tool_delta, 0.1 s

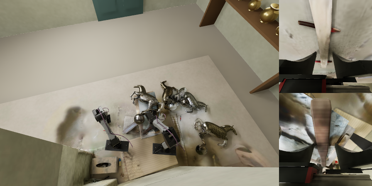R 147 1408 360, 28 94 19, 59 -2 -81, 80. L -396 1653 460, -2 99 14, 98 -1 22, 61. Camera 1672, 0 88 47, 100 0 0

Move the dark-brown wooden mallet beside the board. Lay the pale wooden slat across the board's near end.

R500500500500500500499 L502498501500502502501
